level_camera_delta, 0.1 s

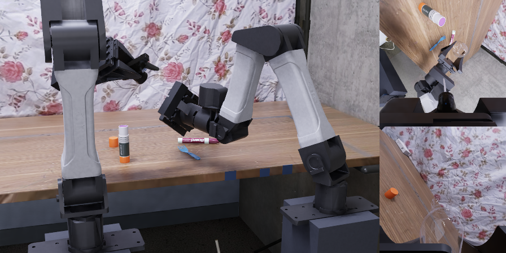R -36 319 1318, -64 -8 77, 50 -80 34, 56. L -123 166 1099, 58 60 55, -8 -63 77, 28. Camera 430, 0 26 96, 100 0 0

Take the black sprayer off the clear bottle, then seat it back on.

R500500500500500500459 L465501528500501498473
